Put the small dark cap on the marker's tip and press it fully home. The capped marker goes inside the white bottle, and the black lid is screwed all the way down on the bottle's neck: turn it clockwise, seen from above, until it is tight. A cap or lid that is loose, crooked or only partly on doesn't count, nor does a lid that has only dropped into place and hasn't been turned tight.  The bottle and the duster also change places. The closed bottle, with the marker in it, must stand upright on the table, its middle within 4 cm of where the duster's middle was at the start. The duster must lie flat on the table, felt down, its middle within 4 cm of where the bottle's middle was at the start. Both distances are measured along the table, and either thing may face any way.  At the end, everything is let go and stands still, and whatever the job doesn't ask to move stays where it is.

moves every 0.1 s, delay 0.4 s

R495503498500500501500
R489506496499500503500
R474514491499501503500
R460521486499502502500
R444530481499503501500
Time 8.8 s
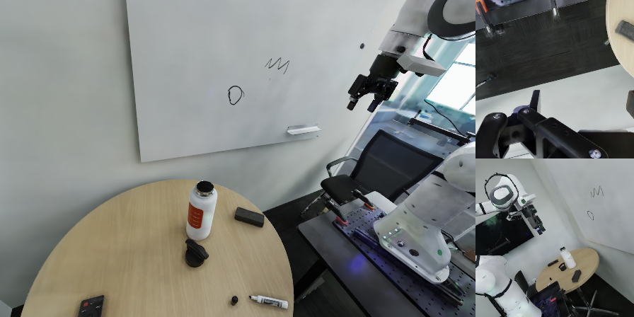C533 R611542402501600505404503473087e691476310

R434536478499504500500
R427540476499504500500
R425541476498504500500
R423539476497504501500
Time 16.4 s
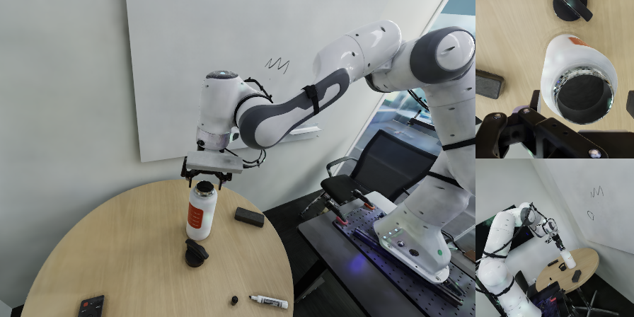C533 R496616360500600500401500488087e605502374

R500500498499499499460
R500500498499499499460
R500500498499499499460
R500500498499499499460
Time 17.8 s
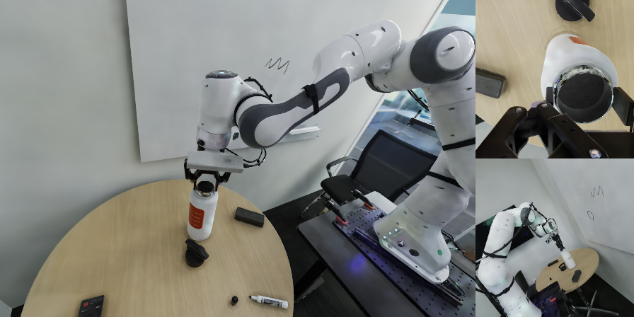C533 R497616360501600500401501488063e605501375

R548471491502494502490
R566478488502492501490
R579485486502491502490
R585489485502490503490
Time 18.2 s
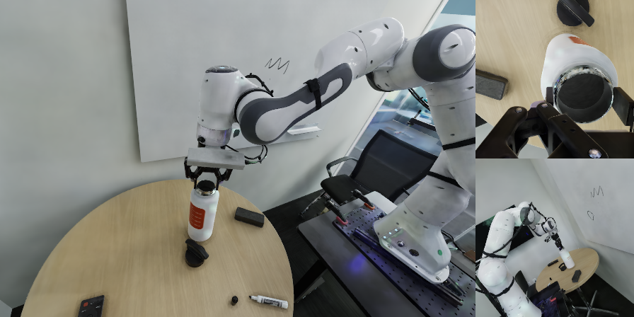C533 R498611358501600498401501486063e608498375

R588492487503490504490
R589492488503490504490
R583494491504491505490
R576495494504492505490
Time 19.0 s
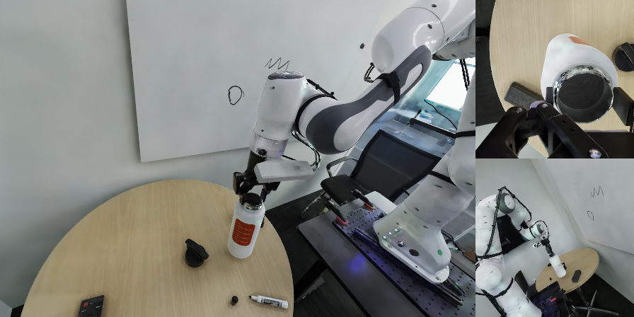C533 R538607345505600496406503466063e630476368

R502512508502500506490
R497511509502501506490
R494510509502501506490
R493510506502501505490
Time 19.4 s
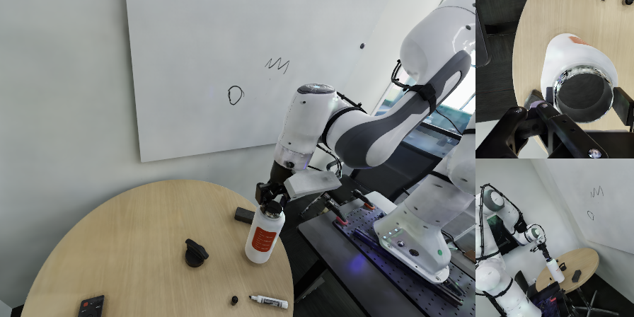C533 R550610344505600498408504462063e637471363

R493509504502502505490
R494509503502502505490
R494507502502502505490
R495506502502502505490
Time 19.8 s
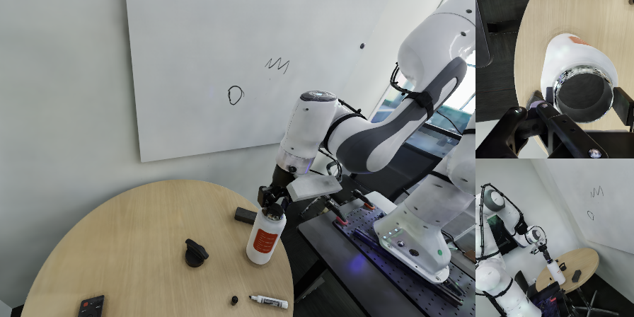C533 R551613345505600499408504461063e636471364

R495504503502502505490
R496503503502502505490
R496503503501502505490
R496503503501502505490
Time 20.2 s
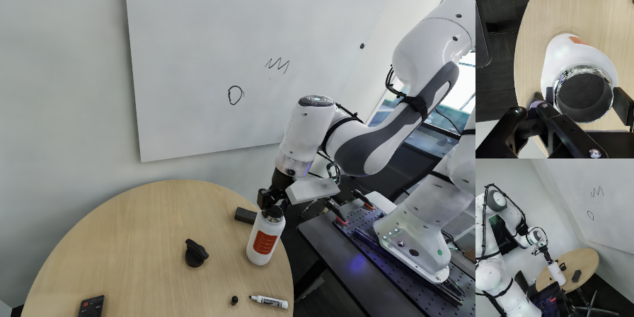C533 R551615345505600499408504461063e635472365

R496503503501502505490
R496503503501502505490
R500500500500500500490
hold
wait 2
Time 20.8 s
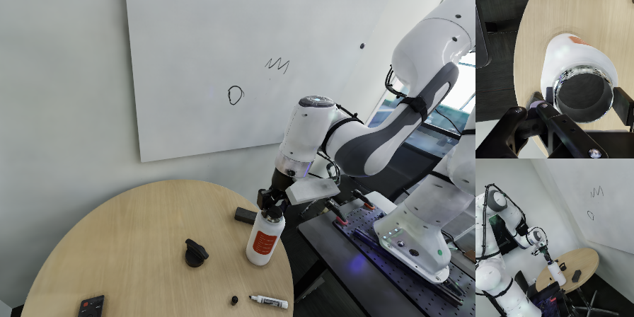C533 R551615345505600499408504461063e635472364

R501500500500500502490
R502501499499500504490
R505502499500500505490
R507502498501500505490
R507502498501500504490
R507503498501500504490
R505502499501501503490
R505502499
R504502499
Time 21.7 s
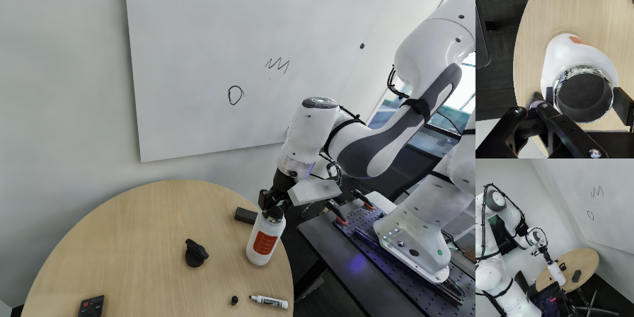C533 R552616345503600499408502460063e636472364

R504502499
R503502499
R503502499
R503502499
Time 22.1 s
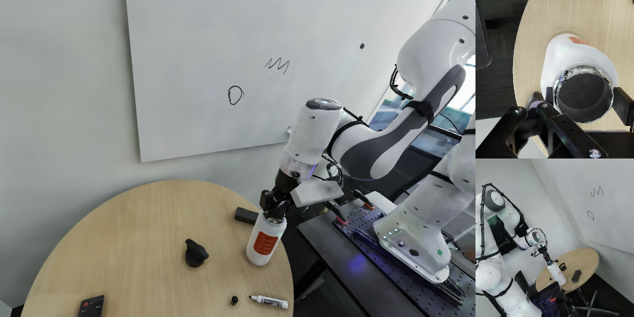C533 R552616345502600500408502460063e636471363

R503502500
R502502500
R501502500
hold
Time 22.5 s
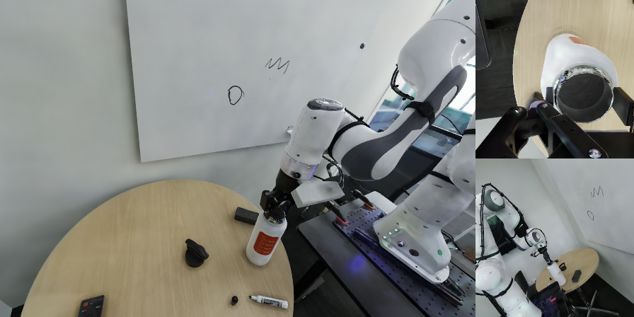C533 R553616345501600500408501461063e637471363

hold
hold
hold
R501501501500500500524
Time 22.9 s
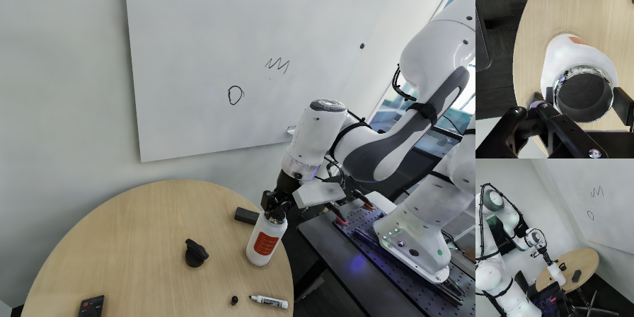C533 R553616344500600500408500461063e637471362

R501501501500500500524
R501501501500500500524
R499501501500500501518
R497499501500500501509
R496499501
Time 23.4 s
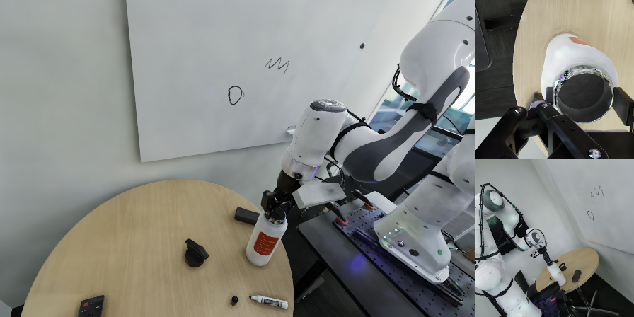C533 R554616344501600500408501461069e637471362

R497499502
R497499502
R497499502
R498499502
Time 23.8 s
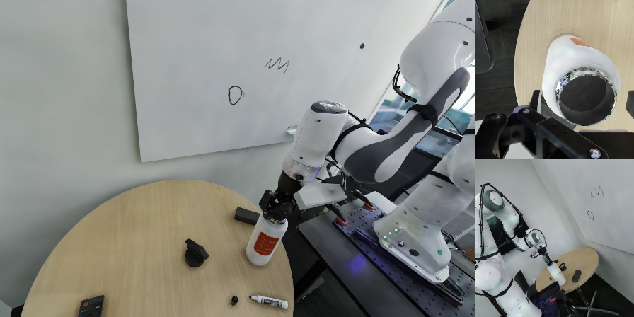C533 R554616344501600500408501461087e637471362

R498499501
R498499501
R498495500
R499490500
R500481497498496499500
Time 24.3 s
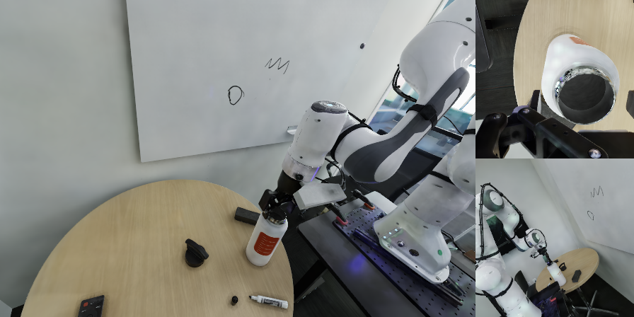C533 R554616345500600500408500461087e637471362

R502473493495492497500
R504467486491483494500
R507465481488475490500
R507469473484467486500
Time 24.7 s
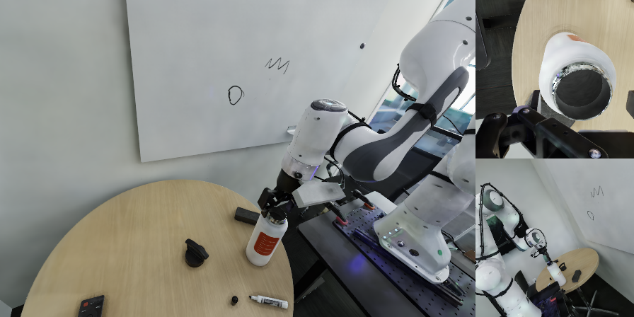C533 R552615345499600500408499461087e638470362

R507474466481461483500
R505480455478458479500
R502486445476458476500
R500492434477458474500
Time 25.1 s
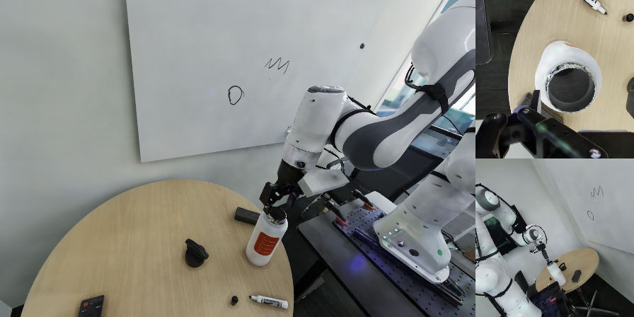C533 R552607341506599492417500445087e640469361

R498497428479457472500
R497509430483460472500
R497519435487464473500
R497538450490473478500
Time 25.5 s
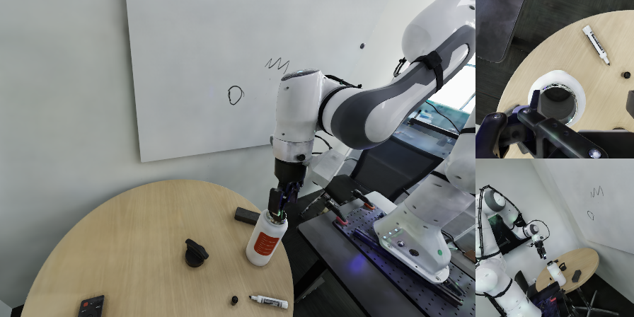C533 R554600330530594485446504416087e631475366

R497552464492480482500
R498567479494487488500
R500574490495492491500
R501578495495495494500
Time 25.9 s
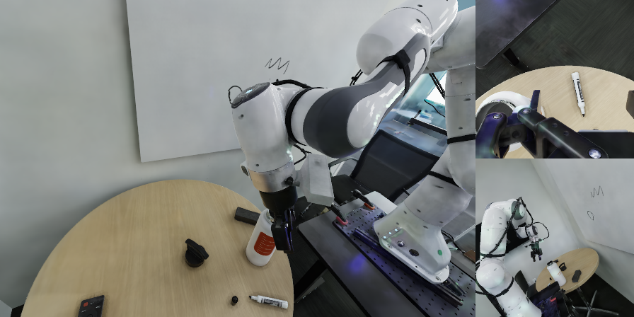C533 R554604312555583492479504402087e612491369

R499581494495497496500
R498575492496497498500
R498568490496497498500
R498550489497497499500
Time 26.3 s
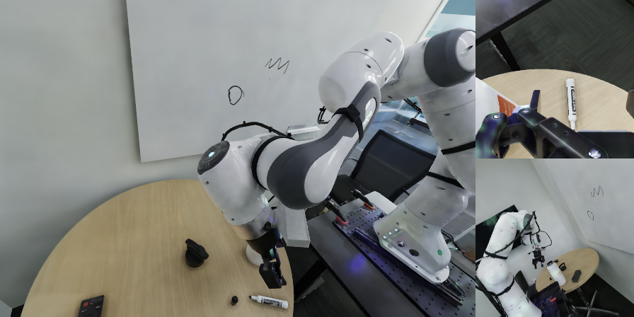C533 R554625309562578495488504401087e599509366

R498535490497497499500
R497518491497497499500
R497507492497497500500
R498501493497497500500
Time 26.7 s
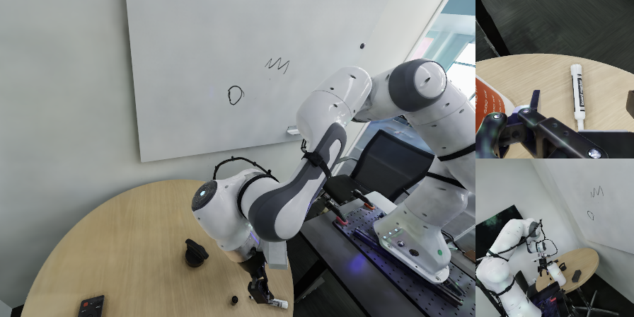C533 R555647309564577494488503401087e593521365

R499499494497497500500
R501500494497497499500
R502500494498497499500
R502500494498497499500
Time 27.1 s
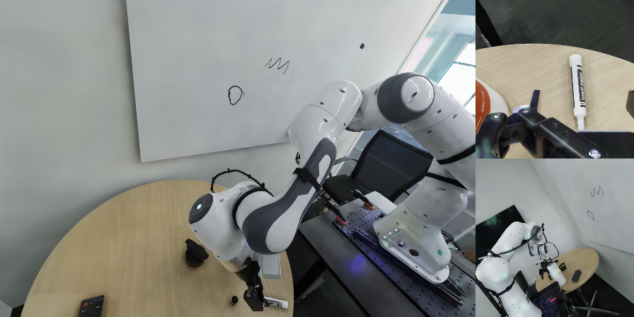C533 R554651309564577494488502401087e592526363

R502500495
R502499496
R502499498
R501498500
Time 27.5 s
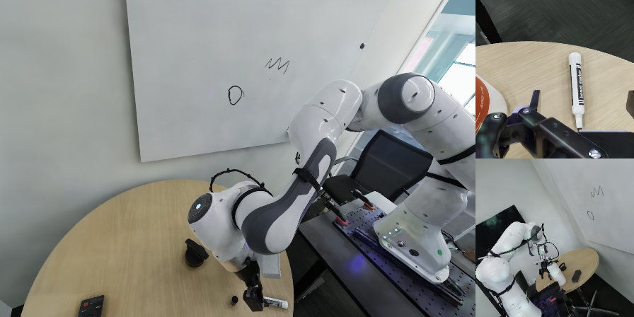C533 R553651308563577494490501401087e592526363

R501498500
R501498500
R502498500
R502498500
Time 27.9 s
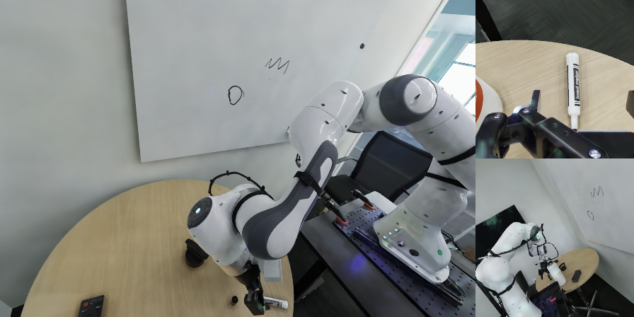C533 R554652307564577495491500400087e592527361

R502498501
hold
hold
hold
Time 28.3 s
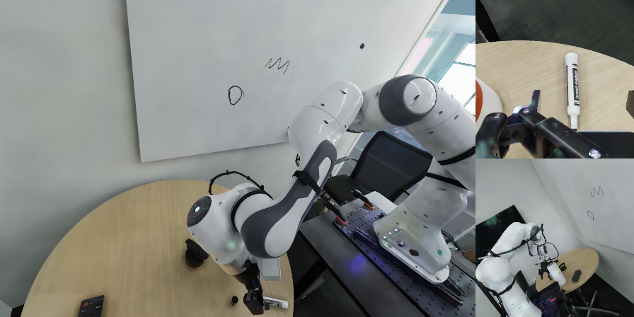C533 R554652307564577494491500400087e591527361

hold
R501503500500501500460
R502506500500501500460
R504515500500501500460
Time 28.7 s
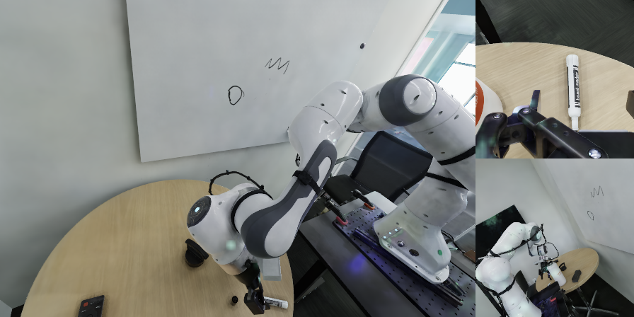C533 R554652307564576494491500400087e591527361

R506523500500501500468
R506528500500501501478
R504530499500500501487
R501528498
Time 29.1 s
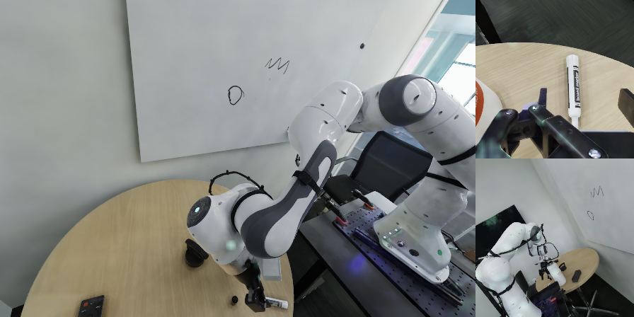C533 R554652307565576494491500400064e591528362

R498525497500500503500
R496522497501500504500
R496519498501499504500
R496518499501499504500
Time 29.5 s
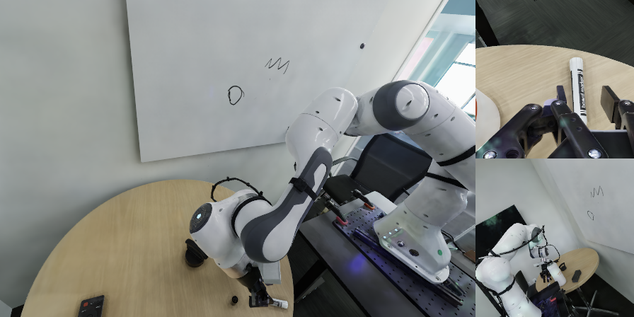C533 R558658308567574493490500401042e591531362

R496517499501499505500
R495517500501499505500
R495517500501499504500
R495514501501499504500
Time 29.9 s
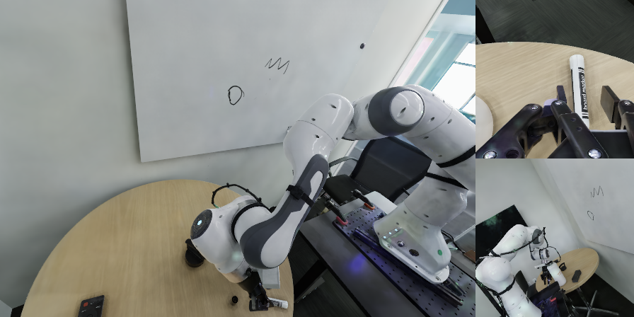C533 R559661307567574493489500401042e590533361

R495512500501499504500
R494511500501499505500
R494510500501499505500
R494509501501499505500
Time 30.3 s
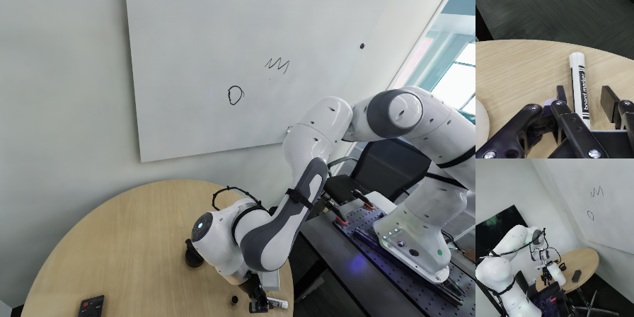C533 R559663307567574493489500401042e590534361

R495509501501498504500
R497508501501498503500
R499506501
R499503501
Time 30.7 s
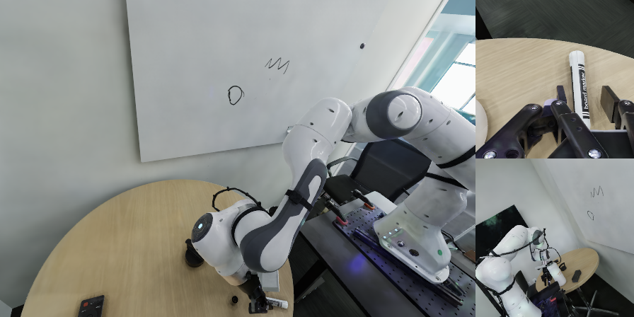C533 R559664306566574492489500401042e590535361

hold
hold
hold
hold
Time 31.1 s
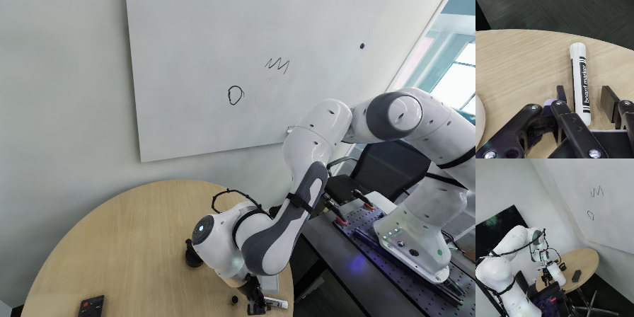C533 R558666307565576494490500400042e590535360

R500499500500500500460
R500499500500500500460
R500499500500500500461
R500499500500500500471
R500499500500500500481
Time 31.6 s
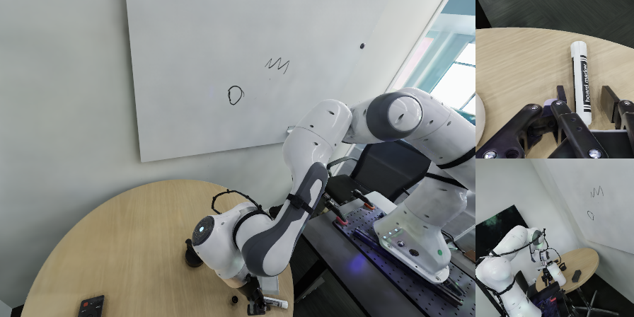C533 R558666307564576494491501400039e590535360

R500499500500500500484
R500499500500500500484
R500499500500500500484
hold
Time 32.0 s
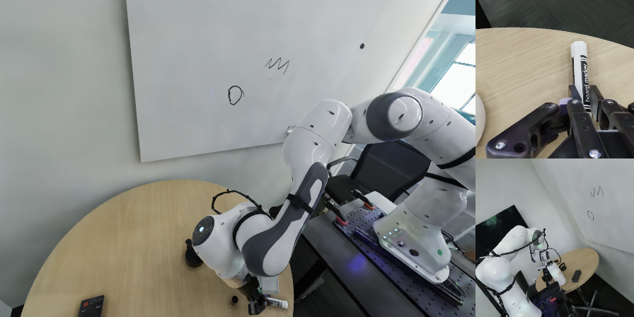C533 R558666307564576494491501400017e590535360

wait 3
R500495500
R500491500
R500481500500503503490
R501472500500505505490
R503460500502512512490
R505452500504519517490
R509446502508526523490
R513444505511530527490
R512449512515533529490
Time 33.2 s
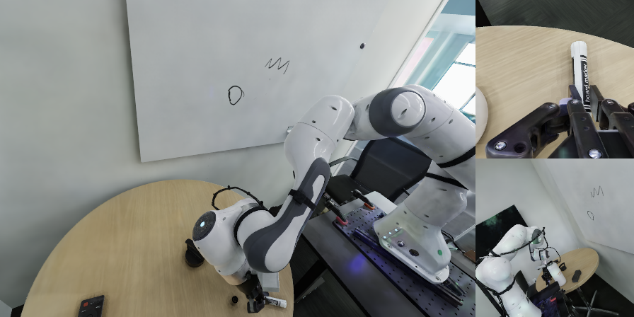C533 R555662306560580492488499401017e592528362

R510456518518535529490
R501468527522535529490
R490478533524536528490
R479484533527536527490
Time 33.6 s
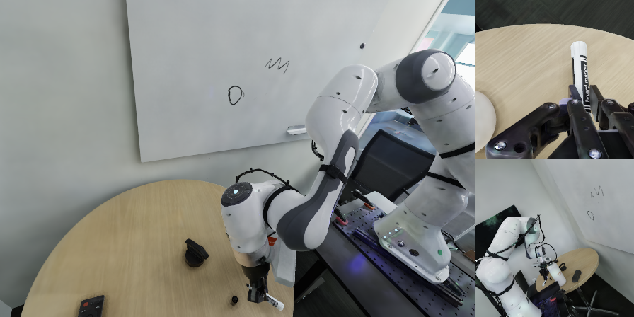C533 R551650305533593484462497407017e599509365

R472487530527536526490
R467489528528536525490
R464491527529536523490
R460497528531536520490
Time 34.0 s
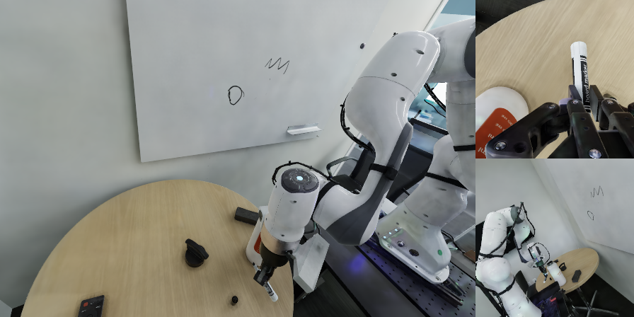C533 R548644314502600500434501425017e609492354

R458502531534536518490
R457512530535535515490
R457521528535533512490
R462530523531528508490
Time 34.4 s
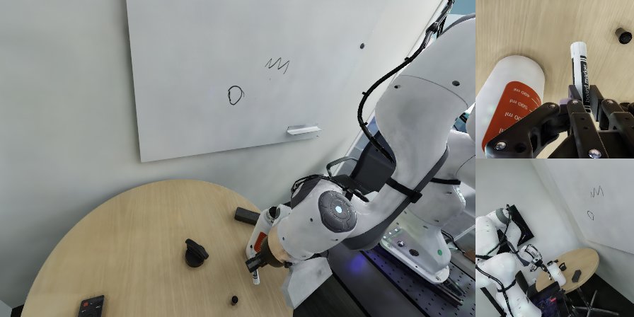C533 R540641322485594531412502452017e612490334

R468536517526525506490
R477538510518518503490
R485536505512513502490
R491529500507508501490
